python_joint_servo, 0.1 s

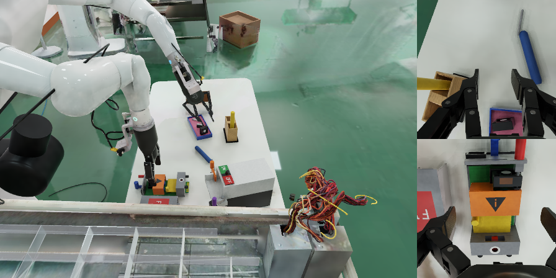R joints 103 -84 -96 74 -106 -78 -21, 380 -54 69, 5 2 -100, -4 100 1, 98. L joints -97 45 92 -71 74 29 -25, 549 195 131, 47 -41 -78, -86 -41 -30, 40. Camera 623 -801 876, -5 77 -64, 100 6 -1
right.servo_j([1.795, -1.461, -1.667, 1.288, -1.856, -1.367, -0.365])
right.gripper.move(0.098)
left.servo_j([-1.690, 0.782, 1.614, -1.245, 1.293, 0.510, -0.431])
left.gripper.move(0.040)

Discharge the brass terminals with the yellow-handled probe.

left.servo_j([-1.724, 0.768, 1.633, -1.270, 1.332, 0.514, -0.440])
